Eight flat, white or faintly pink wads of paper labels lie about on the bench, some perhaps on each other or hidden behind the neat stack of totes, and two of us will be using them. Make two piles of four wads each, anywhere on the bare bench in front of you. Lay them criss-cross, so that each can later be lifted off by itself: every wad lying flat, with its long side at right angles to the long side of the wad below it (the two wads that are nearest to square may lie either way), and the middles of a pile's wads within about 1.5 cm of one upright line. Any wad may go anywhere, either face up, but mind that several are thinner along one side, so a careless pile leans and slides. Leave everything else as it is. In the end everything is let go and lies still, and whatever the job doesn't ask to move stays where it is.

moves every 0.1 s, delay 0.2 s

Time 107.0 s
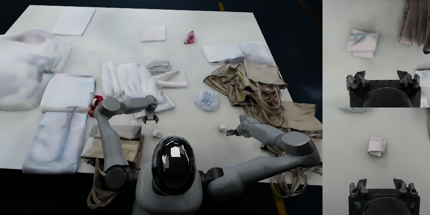C558 R638804385502597525600499497068e642666305 L483826417499600500400499491081e430696368

L491500504500497500500
L490500503500497500500
L487500503499496500500e498497499
L484500504499495500500e497497498
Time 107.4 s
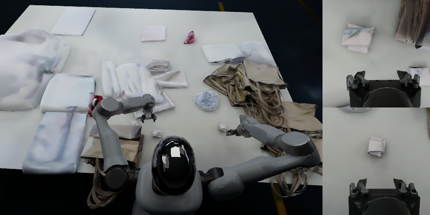C558 R638804385502597525600499497068e642666305 L480826419499600501401499487081e429696367

L484499506500496501500
L486498505501496500500
L485499505501496500500
L485499505500496500500
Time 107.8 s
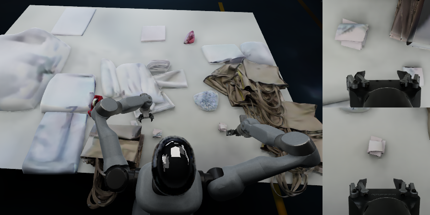C558 R638804385502597525600499497068e642666305 L474827421499600500402499481081e427696367

L491499503
L489499502500497500500
L487500501500496500500
L484500501500495500500
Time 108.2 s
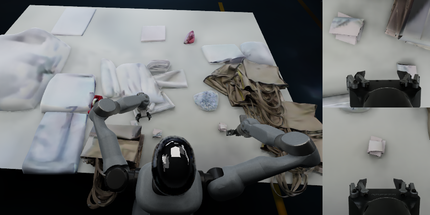C558 R638804385502597525600499497068e642666305 L469826422499600500403499477081e425696366

L484500502500496500500
L484499502500496500500
L485499502500496500500
L486499502500496500500
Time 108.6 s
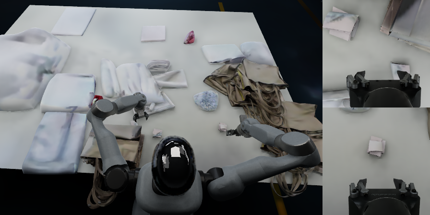C558 R638804385502597525600499497068e642666305 L463827423499600500404499472081e422696364

L489499502500497500500
L490499501500497500500
L490500500500497500500
L489500500500497500500
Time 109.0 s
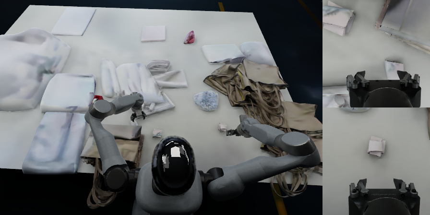C558 R638804385502597525600499497068e642666305 L459827424499600500405499468081e420696363

L490500500500497500500
L492500500
L493500499500498500500
L493499499
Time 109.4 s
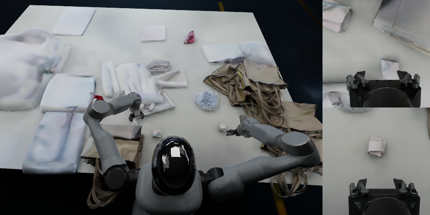C558 R638804385502597525600499497068e642666305 L455828424498600500406499465081e418696362

L494499499500498500500
L495499500
L495499500500498500500
L494499500
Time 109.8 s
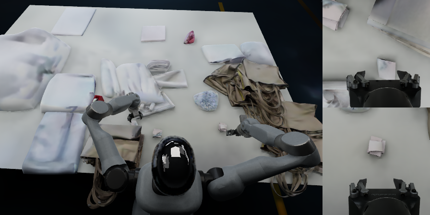C558 R638804385502597525600499497068e642666305 L453828423498600500407498463081e417696362

L494499500500498500500
L494499500
L494499500500498500500
L494499500
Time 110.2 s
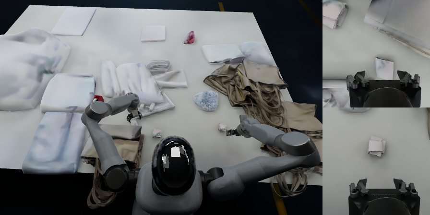C558 R638804385502597525600499497068e642666305 L451828423498600500408498461081e416697361

L494499500
L494499500500498500500
L495499500
L497499500
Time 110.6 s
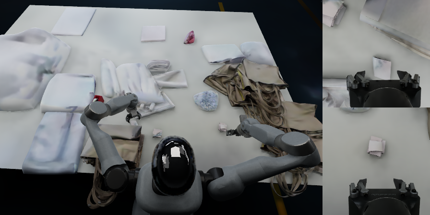C558 R638804385502597525600499497068e642666305 L449828423498600500409498459081e415697361

hold
hold
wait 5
L500504500500500500489
L500507500500500500489
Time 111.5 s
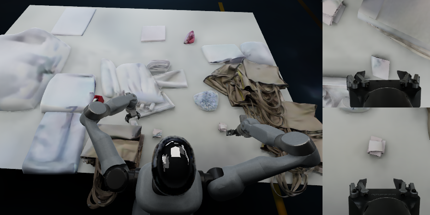C558 R638804385502597525600499497068e642666305 L448828423498600500409498459081e415697361

L500510500500500500492
L501509500
L500508500
L500508500
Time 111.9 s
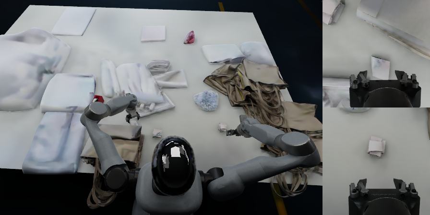C558 R638804385502597525600499497068e642666305 L448831423498600500409499458071e415698361

L500508500
L501507500
L500505500
L500505500
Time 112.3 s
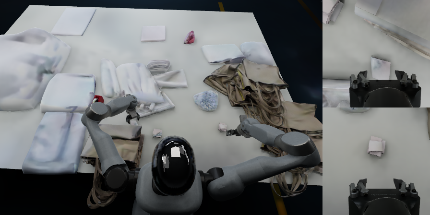C558 R638804385502597525600499497068e642666305 L448833423498600500409499458071e416699362

L500506500e507499504
L500507500e508499504
L500505501
L500504502
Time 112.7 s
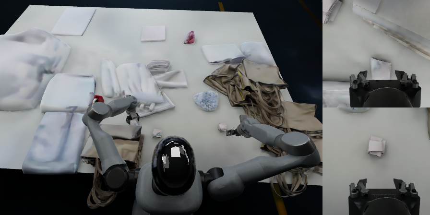C558 R638804385502597525600499497068e642666305 L448835423498600500409498459071e417700362

L501506500
L501507499
L501507500
L501505500
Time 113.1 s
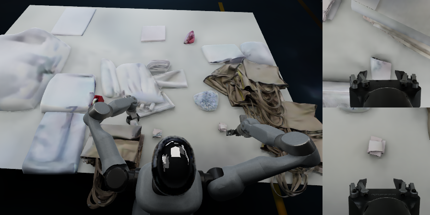C558 R638804385502597525600499497068e642666305 L448837423498600500409499458071e418700363

L500503500
Le505498502
Le505498502
hold
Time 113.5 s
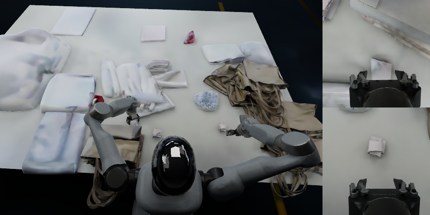C558 R638804385502597525600499497068e642666305 L448838423498600500409498458071e418701363

L501499501
L501500501
hold
hold
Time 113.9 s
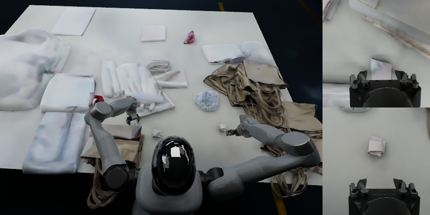C558 R638804385502597525600499497068e642666305 L448838423498600500409498458071e419700363

hold
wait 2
L500500500499500500470
L500500500499500500470
L499500500500499500478
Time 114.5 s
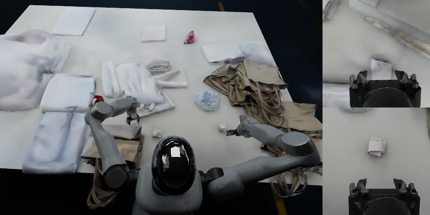C558 R638804385502597525600499497068e642666305 L448838423498600500409498459063e419700364

L500501498500499500493
L500501498500500500495
L499501498499500500495
L499501498499500500495
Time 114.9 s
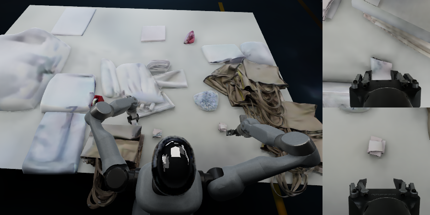C558 R638804385502597525600499497068e642666305 L449838424498600500409499458046e419700364

L500497499500500500505
L500494499
L500494500
L500495503
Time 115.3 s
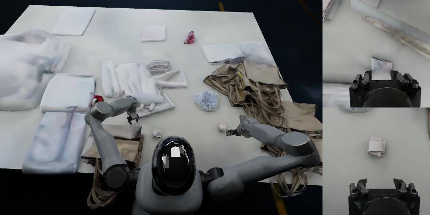C558 R638804385502597525600499497068e642666305 L448837422498600499409498458046e419700363

L500497503
L500498503
L500498502
L500499502
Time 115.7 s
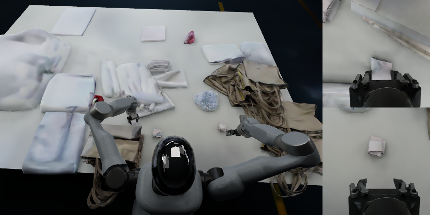C558 R638804385502597525600499497068e642666305 L448836423498600500409498458046e419699363

hold
hold
hold
hold
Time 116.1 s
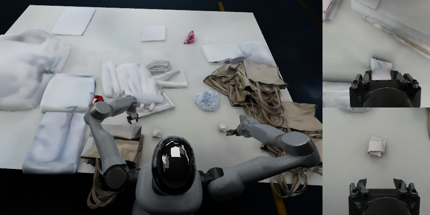C558 R638804385502597525600499497068e642666305 L448836423498600500409498458046e419698363

L501494499
L501488499
L501484499
L501485499
L501485498
L501485498
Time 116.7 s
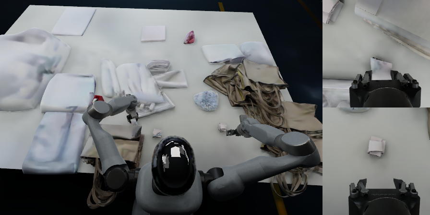C558 R638804385502597525600499497068e642666305 L448831423498600500409498458046e418696362

L501491499
L507494500
L512495499500501500500
L516493501500502500500
